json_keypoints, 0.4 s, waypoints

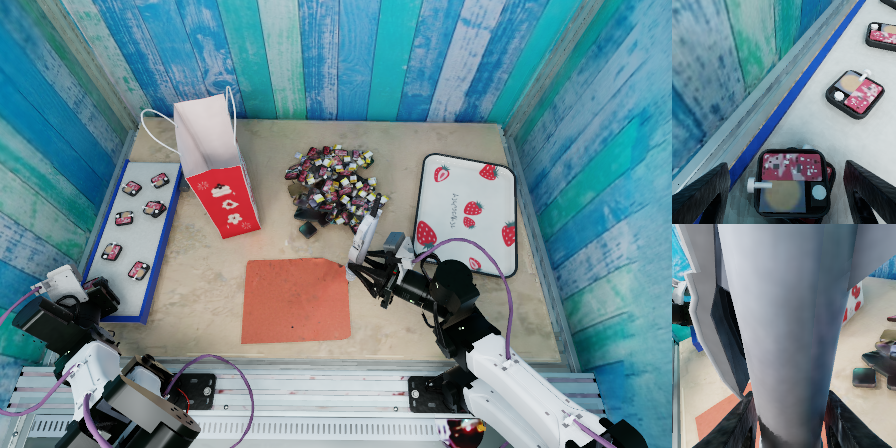R 221 -88 195, 47 87 -11, 84 -49 -23, 32. L 197 494 73, 73 45 -52, 53 -85 0, 61. Camera -45 -38 839, 47 -1 -88, 1 -100 2
{"right": {"points": [164.4, -192.9, 207.8, 199.3, -75.4, 201.0, 243.3, -100.7, 189.0]}, "left": {"points": [110.3, 439.6, 135.1, 219.0, 459.3, 73.2, 176.0, 528.4, 73.1]}}

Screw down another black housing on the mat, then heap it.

{"right": {"points": [164.6, -193.1, 207.5, 212.8, -83.3, 197.1, 229.7, -92.9, 192.6]}, "left": {"points": [109.7, 435.9, 125.4, 219.5, 454.6, 65.0, 177.3, 524.4, 65.0]}}
